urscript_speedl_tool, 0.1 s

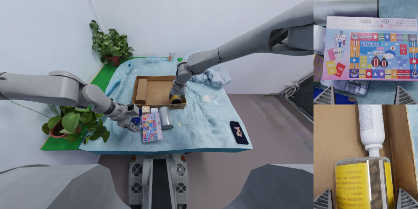R 169 582 503, 9 95 29, 99 -7 -8, 94. L -115 546 245, 35 93 12, 12 8 -99, 89. Base. Head 0 54. Camera 647, 1 80 59, 100 -1 0

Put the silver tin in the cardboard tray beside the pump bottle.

speedl(in_tool([0.019, 0.003, -0.023, -0.01, 0.03, -0.01]), a=5) # right
rq_move(42) # right
speedl(in_tool([0.000, 0.000, 0.000, 0.00, 0.00, 0.00]), a=5) # left
rq_move(66) # left
set_base([0.000, 0.000, 0.00])
set_head([0.00, 0.00])
